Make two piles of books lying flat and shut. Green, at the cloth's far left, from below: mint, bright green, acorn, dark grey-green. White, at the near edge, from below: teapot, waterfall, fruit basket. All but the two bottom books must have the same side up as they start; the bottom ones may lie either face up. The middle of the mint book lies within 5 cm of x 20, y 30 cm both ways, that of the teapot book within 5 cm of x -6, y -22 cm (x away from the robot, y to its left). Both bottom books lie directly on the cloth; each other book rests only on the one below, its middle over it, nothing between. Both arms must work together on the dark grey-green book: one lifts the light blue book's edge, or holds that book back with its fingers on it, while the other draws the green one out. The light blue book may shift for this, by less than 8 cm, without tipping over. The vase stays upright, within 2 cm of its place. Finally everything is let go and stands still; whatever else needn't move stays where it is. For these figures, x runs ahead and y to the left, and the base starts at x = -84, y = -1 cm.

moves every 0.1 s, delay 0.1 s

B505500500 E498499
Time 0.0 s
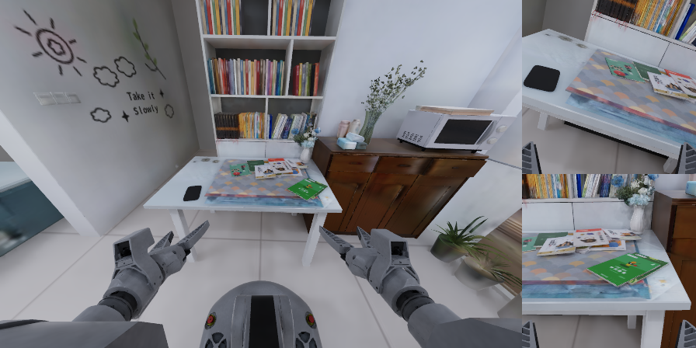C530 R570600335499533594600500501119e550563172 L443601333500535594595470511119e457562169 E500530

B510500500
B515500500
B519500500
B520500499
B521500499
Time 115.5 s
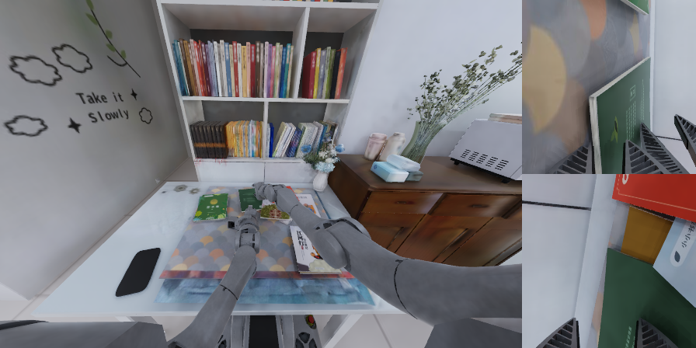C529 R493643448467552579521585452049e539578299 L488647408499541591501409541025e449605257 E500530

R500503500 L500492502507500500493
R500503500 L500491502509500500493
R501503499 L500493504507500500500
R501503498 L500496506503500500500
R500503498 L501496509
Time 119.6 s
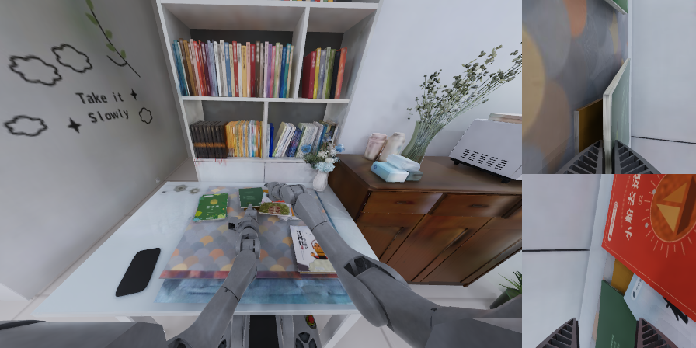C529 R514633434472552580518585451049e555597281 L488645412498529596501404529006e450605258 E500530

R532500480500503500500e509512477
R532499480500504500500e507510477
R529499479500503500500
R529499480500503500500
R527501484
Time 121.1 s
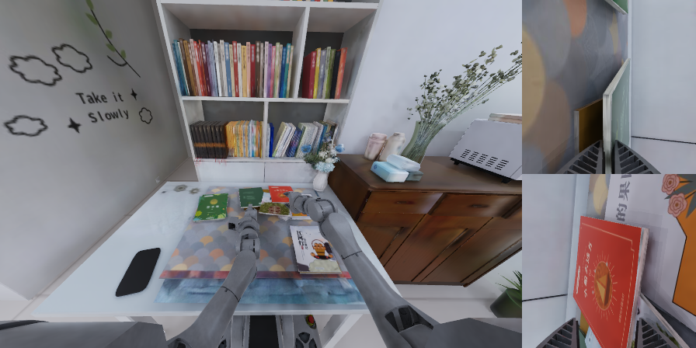C529 R540636417480553583514585449049e566605261 L488645412498529596501404529006e450605258 E500530

R506503500
R505502500
R503500501
R502498501
R502498501
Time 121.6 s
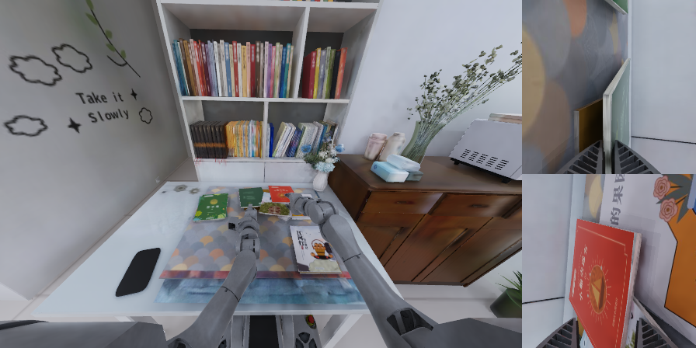C529 R541637416480553583514585449049e567605261 L488645412498529596501404529006e450605258 E500530

R501498501
R501498501
R501498501
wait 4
R499502501
R498504502501501501500
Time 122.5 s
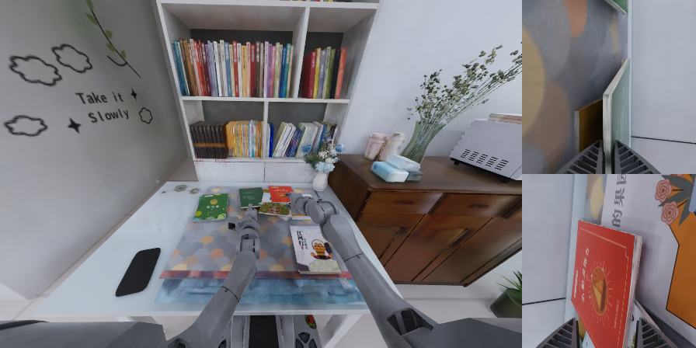C529 R542637416480552583514585450049e567605260 L488645412498529596501404529006e450605258 E500530

R498505501
R499506500
R500507500
R500508500
R500508499
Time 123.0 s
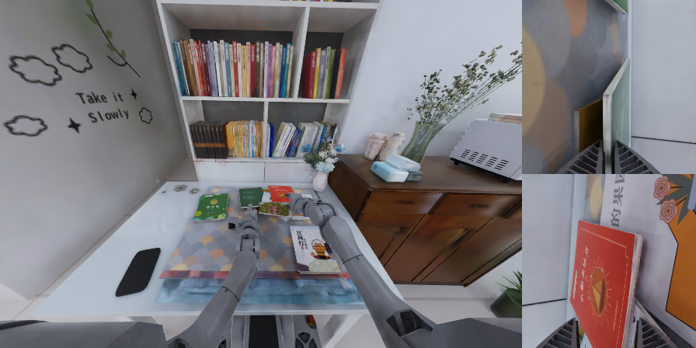C529 R542638417480551584512586451049e566605260 L488645412498529596501404529006e450605258 E500530

R499508499
R499509499
R499509499
R499509499
R498509499
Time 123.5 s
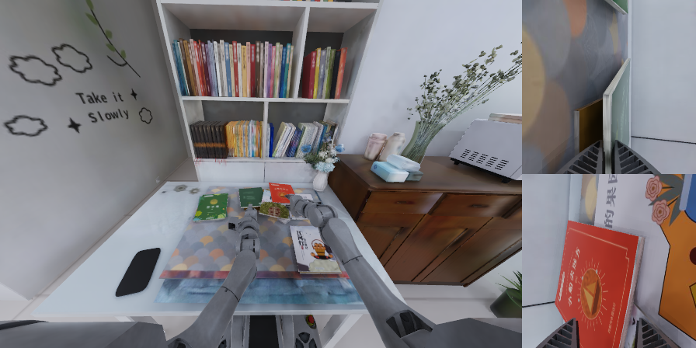C529 R542640417480550584512586451049e566605260 L488645412498529596501404529006e450605258 E500530

R498511498
R500500500500500500500
R500500500
hold
R500503499
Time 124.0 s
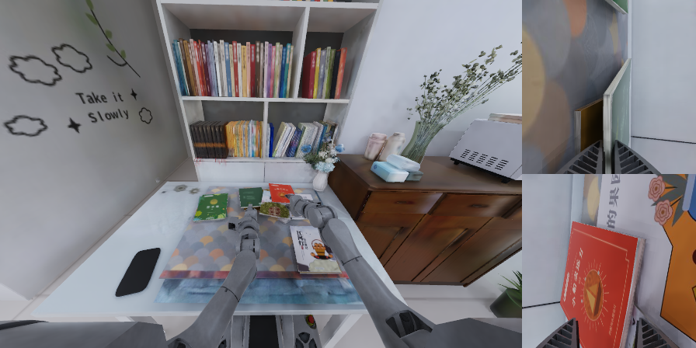C529 R542640418480549585512587452049e566605260 L488645412498529596501404529006e450605258 E500530

R500503499
R499504499 L501501500
R499505500 L501501500500500499495
R500505500 L499500498
R500505500 L497500496500501499495
R500505499 L495500493500502499495
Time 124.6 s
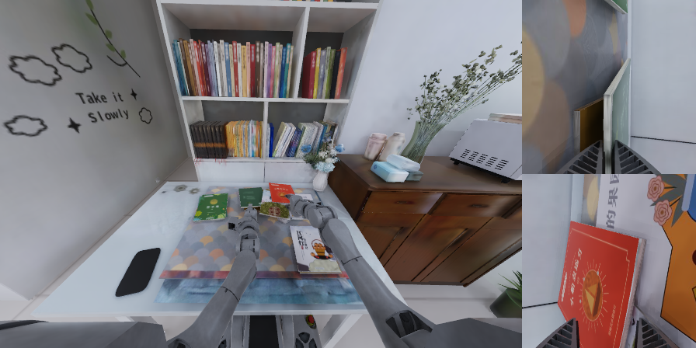C529 R542640418480549585512587452049e566605260 L488644412499529596501404529006e449605257 E500530

R500505499 L493501492500503499495
R500506499 L488500487501504500495
R500506499 L484500482502505500495
R500506499 L481500478502506500495
R500507499 L480499477502507500495
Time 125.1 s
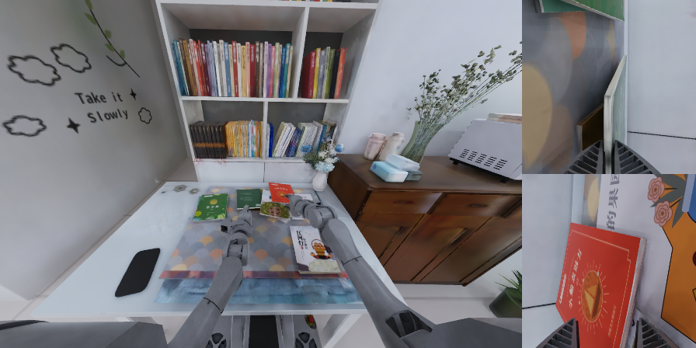C529 R542640418480549585512587453049e566605260 L483643406505527596502404527006e441606250 E500530

R500507498 L488500485501504500495
R500507498 L491500486501503500495
R500507498 L490499486502504499495
R500507498 L488499485502505500495
R500507498 L494500490
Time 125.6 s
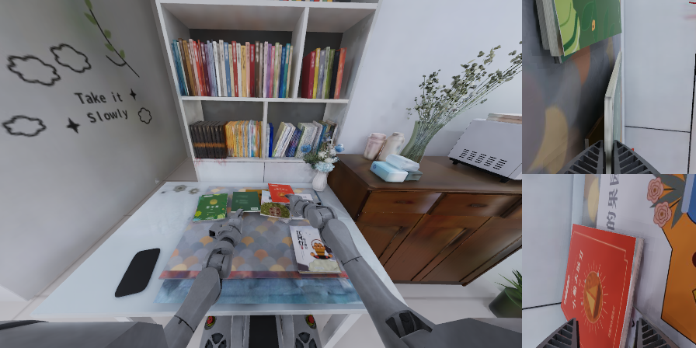C529 R542640418480549585512587453049e566605260 L476642399513524596504403523005e430605241 E500530

R500505499 L496500492
R500505499 L495500492500502499496
R500505499 L494501492
R500505499 L496501493501502500496
R500504499 L497502494
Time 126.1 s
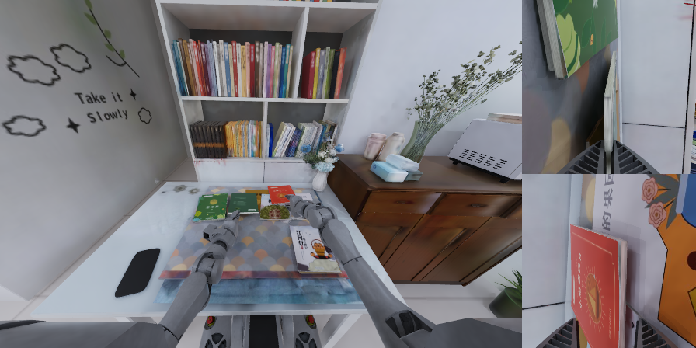C529 R542641418480549585512587452049e566605260 L473641396516522596505403522004e425603238 E500530

R500504499 L496502494500502499496
R500505499 L496501494
R500504499 L497501494
R500504499 L498502495500501500497
R500505499 L499502497
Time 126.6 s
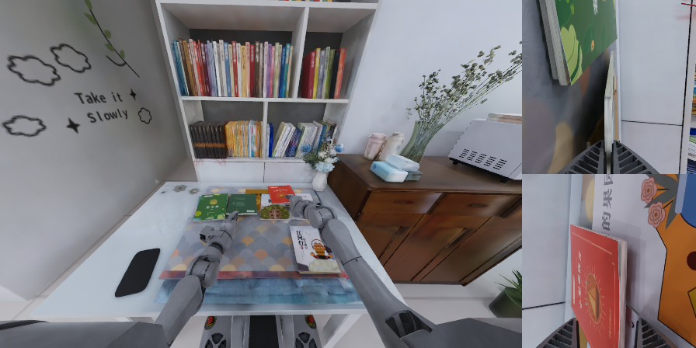C529 R542641418480549585512587452049e566605260 L471641394518522596505402521004e422602235 E500530

R500504499 L500502498
R500504499 L501502499
R500504499 L501502499
R500504499 L501502499
R500505499 L501502499
R500504499 L500502499
R500504499
R500504499
R500504499
R501497495 L499489497505500499497
R501489492 L498476493510500498497
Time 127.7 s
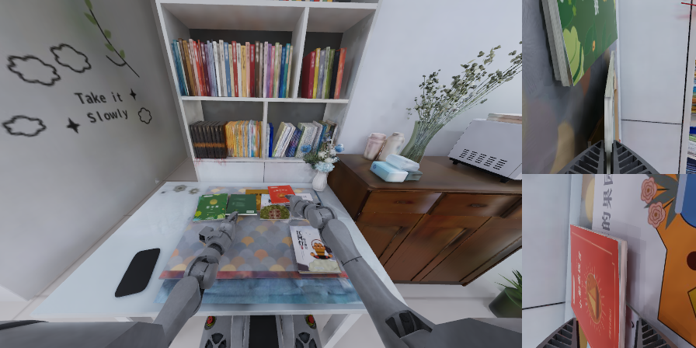C529 R542641418480549585512587452049e566605259 L471640393519520596504402520004e422602235 E500530

R504483489 L491474493511500498497
R506480488 L485475494510499498497
R509482483 L475481497507498499497
R510483479 L468487498505498499497
R508490486 L478490500503499500497
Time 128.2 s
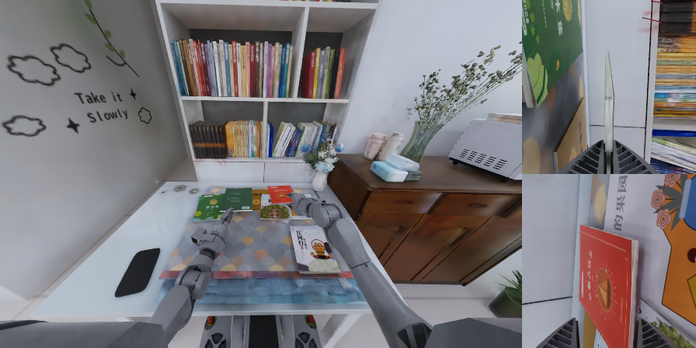C529 R544632411480550584512587452049e568606255 L463631390518506598501400506004e419600230 E500530

R507493486 L479495500
R509490482 L471496501500499500497
R509490481 L466495502e493495494
R509490480 L469496502500498500497e494496494
R511489479 L467499501
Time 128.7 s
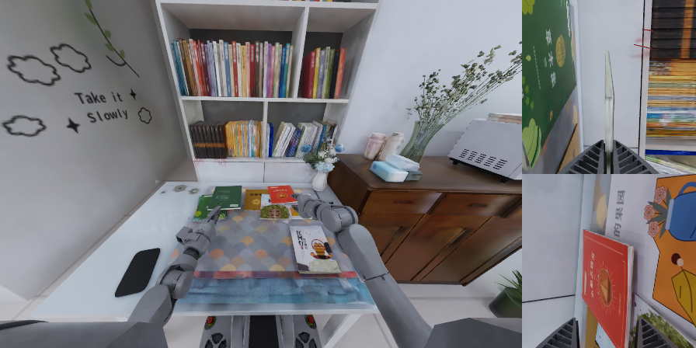C529 R547627402480550584512587452049e572606247 L449629390516505599501400505004e414597228 E500530

R510490481 L469500501499499501497
R505496490 L469501502499498501497
R501499497e511498496 L469503502498498501497
Re512498499 L473508502496499501497
R501498501 L480510501495499501497
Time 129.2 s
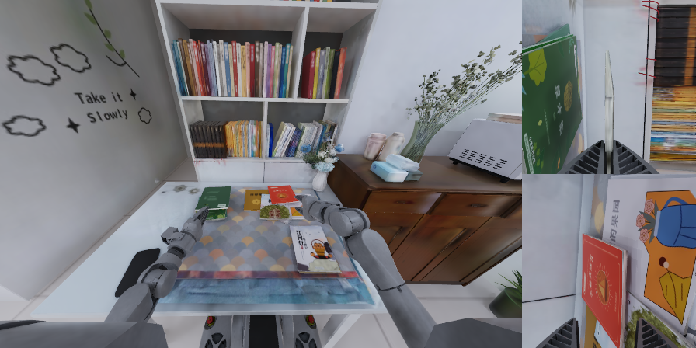C529 R550625396480550584512586451049e575606242 L433630390513508599501400508004e409594226 E500530

R500498502 L489514501493500501497e499499500
R499498502 L494516501493500501497
L500508503494500501514
Re509498500 L501500505494500501511
Re511498500 L499500504493499501513
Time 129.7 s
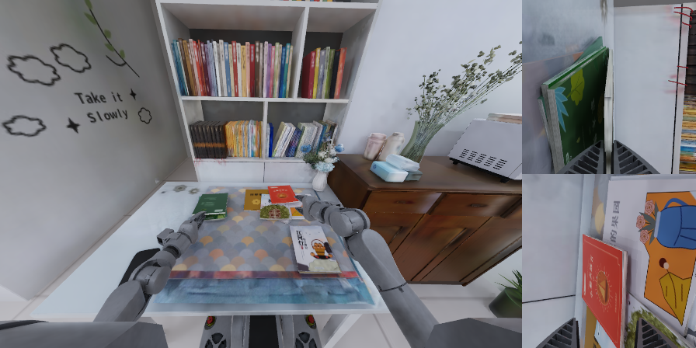C529 R550625396480550584512586451049e577606242 L430638390513521597503402521009e408593226 E500530

R502498501 L497504503492499502505
L497505502493499502507
L497504502493499501505
L496501499495499500505
Re511497500 L496496496498500501500
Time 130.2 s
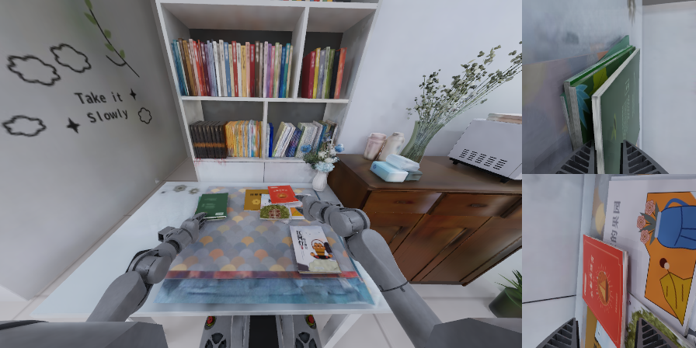C529 R550625396480550584512587451049e579605242 L430643390512535593504406535021e406592227 E500530

Re511497500 L496497492
R502500501 L497498489498499500500
L497497488
L497495488
L496491485499500500505
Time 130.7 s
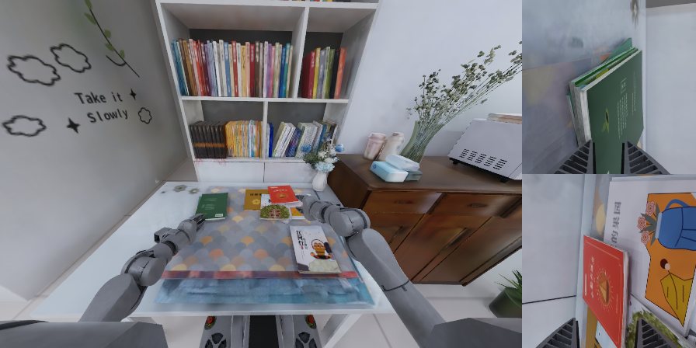C529 R550624396480550584512587451049e581604242 L429642385512538592505407537023e405590223 E500530

Re510497500 L496486482499500500505
Re512497500 L498481486501500501506
R502500500 L500481491
L497482496
L497484497501499500500e503500493
